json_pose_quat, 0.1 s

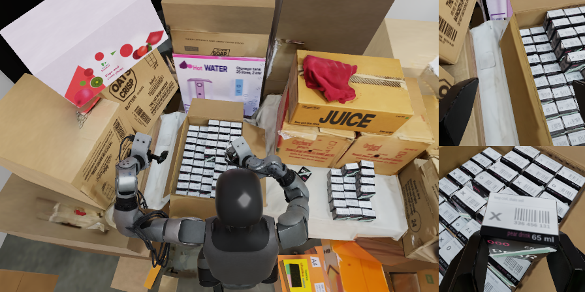R 327 10 168, 68 44 -58, 54 -84 0, 41. L 289 288 263, 75 -29 -60, -35 -94 2, 82. Camera -139 45 1077, 47 2 -88, 1 -100 -2
{"right": {"position": [0.327, 0.010, 0.168], "rotation": [0.128, -0.853, -0.253, -0.439], "gripper": 0.041}, "left": {"position": [0.289, 0.288, 0.263], "rotation": [0.089, 0.880, -0.154, 0.441], "gripper": 0.082}}

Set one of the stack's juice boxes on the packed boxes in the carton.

{"right": {"position": [0.326, 0.010, 0.169], "rotation": [0.128, -0.851, -0.253, -0.441], "gripper": 0.029}, "left": {"gripper": 0.080}}
